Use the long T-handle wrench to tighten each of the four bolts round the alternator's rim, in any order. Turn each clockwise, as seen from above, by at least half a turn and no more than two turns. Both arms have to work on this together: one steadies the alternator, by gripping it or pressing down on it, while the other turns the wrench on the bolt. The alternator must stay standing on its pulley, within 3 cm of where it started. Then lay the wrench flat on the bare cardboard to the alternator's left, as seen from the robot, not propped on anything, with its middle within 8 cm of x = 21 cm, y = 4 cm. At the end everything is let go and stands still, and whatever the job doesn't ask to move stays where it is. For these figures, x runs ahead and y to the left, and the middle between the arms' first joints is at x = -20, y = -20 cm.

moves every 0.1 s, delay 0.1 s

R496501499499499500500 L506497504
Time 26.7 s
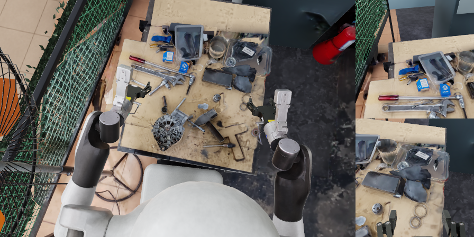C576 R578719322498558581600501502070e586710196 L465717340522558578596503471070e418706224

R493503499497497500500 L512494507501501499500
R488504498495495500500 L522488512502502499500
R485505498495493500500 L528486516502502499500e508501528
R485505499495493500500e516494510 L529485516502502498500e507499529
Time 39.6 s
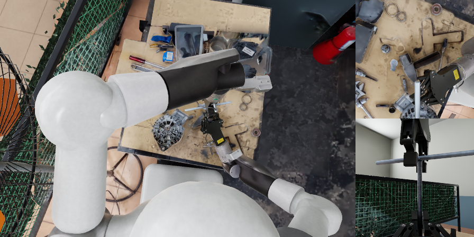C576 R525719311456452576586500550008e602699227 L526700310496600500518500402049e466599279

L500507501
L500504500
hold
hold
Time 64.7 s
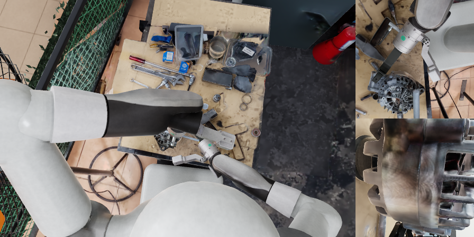C576 R506756314445530578483405525023e602700225 L498701285492600499474497403008e440592275

L497501495501496501493e511485488
L495500497502496502493
L496500495501495502493
L497500497501496502493e509491492
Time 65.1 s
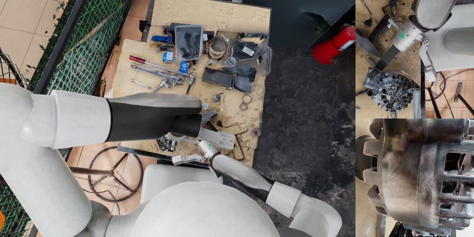C576 R506756314445530578483405525023e602700225 L497702282491600499482497402008e442589272

Le509492492
L499500502
hold
hold
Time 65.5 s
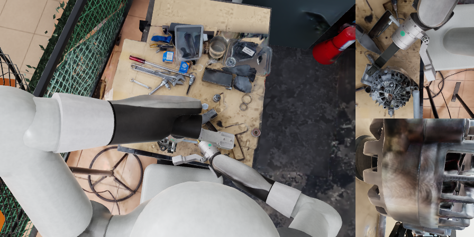C576 R506756314445530578483405525023e602700225 L496702282489599499484497401008e444587271

hold
Le492509508
Le483519517
Le480525520
Le481525519
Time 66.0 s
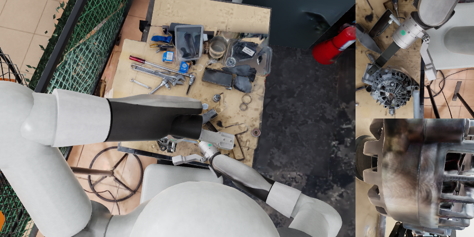C576 R506756314445530578483405525023e602700225 L496702282489599499484498401008e441591274

hold
hold
L498499503
L498499502
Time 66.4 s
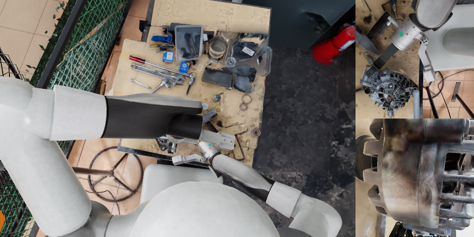C576 R506756314445530578483405525023e602700225 L496702281489599499483497401008e438595277

hold
hold
hold
hold
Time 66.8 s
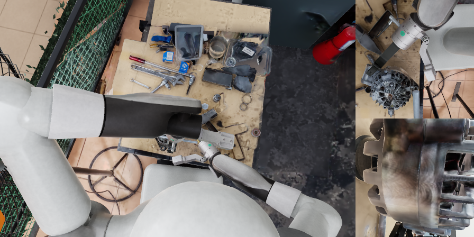C576 R506756314445530578483405525023e602700225 L496702282489599499484497401008e437596278

hold
hold
L505504502498501504493
L509508504497501507493
L513513505496500510493e552493499
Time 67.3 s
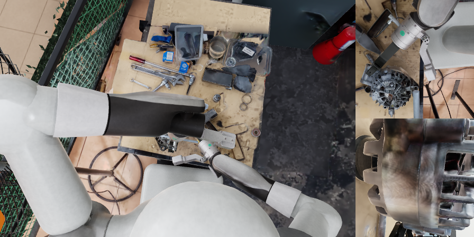C576 R506756314445530578483405525023e602700225 L497703282486599498483495402008e441597279

L512514505496500511493e556491493
L509511508498500510493
L508508506499500507493
L506507503499500505493e526502496
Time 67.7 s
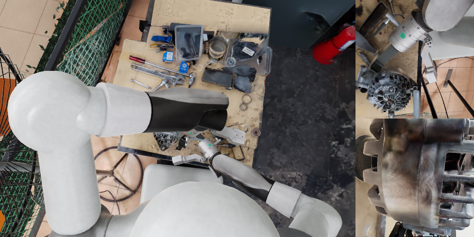C576 R506756314445530578483405525023e602700225 L502707284473596493484488402008e459596278

L505506502498500504493e523502496
L504505503499500504493
L504505503499500504493
L504506501498500504493
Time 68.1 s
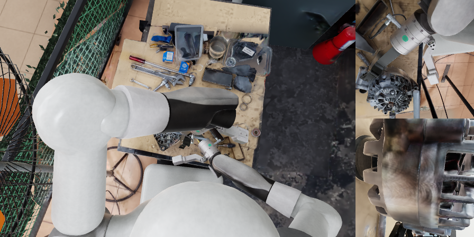C576 R506756314445530578483405525023e602700225 L504709285468594491485486402008e467597277

L504506502499500504493
L503504501
Le501506504
Le498505504
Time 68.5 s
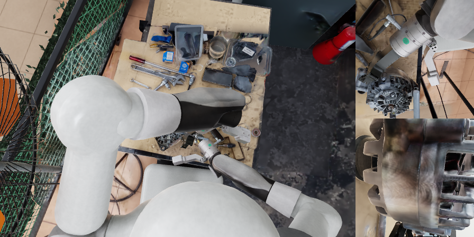C576 R506756314445530578483405525023e602700225 L505711286464593490485484402008e472599277

hold
hold
hold
L499501502499499499493
L497503504498499497493
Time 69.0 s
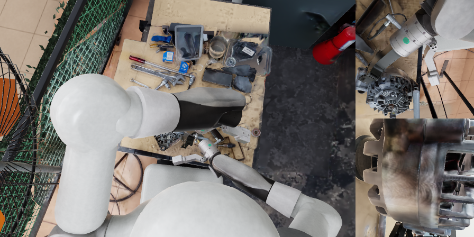C576 R506756314445530578483405525023e602700225 L505711286464593490486484402008e471600278

L497503505498499497493
L497503503
L497503501499500499493e491505506
L497502501e491505506
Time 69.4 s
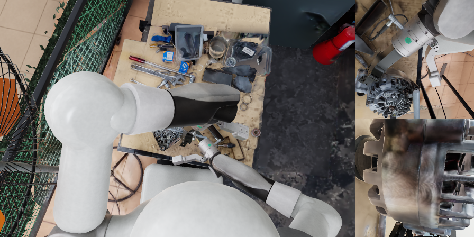C576 R506756314445530578483405525023e602700225 L504712287467594488486482403008e469601280

L498502499
L499502499
L499502500
L498502500
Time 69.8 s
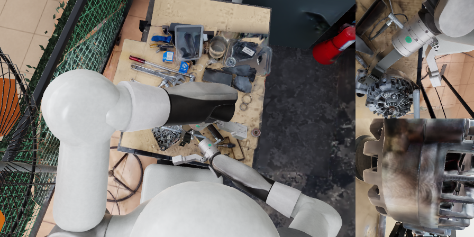C576 R506756314445530578483405525023e602700225 L504713287468594487486481403008e467602281

L498502500
L498502500
L498502499
L497502499
